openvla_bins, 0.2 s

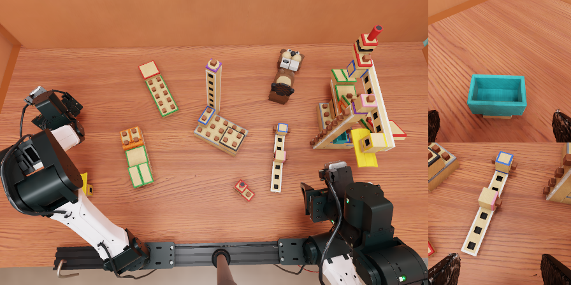R 253 105 612, -11 -38 92, 98 -17 5, 57. L -538 -114 830, -65 -37 66, 65 -72 25, 89. Camera 796, 0 -34 -94

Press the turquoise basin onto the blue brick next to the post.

128 128 128 128 128 128 152 121 124 135 127 128 128 238
